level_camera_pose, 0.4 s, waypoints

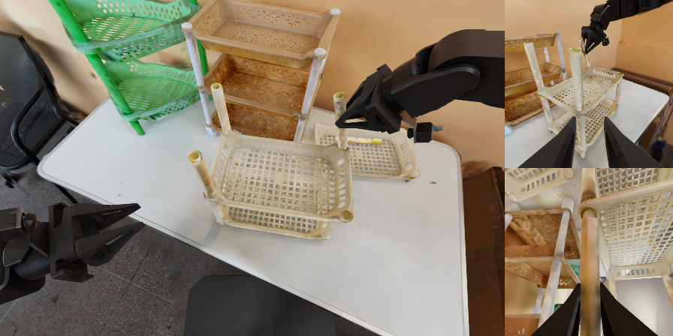R 171 322 292, -49 84 24, -43 1 -90, 18. L -179 325 103, 90 4 43, 43 0 -90, 29. Base. Camera 586, 0 87 50, 100 0 0
R543580323451584524457501410018 L455581276590504543543500410029 B500500500

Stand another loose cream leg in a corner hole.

R548581321437572530457500410000
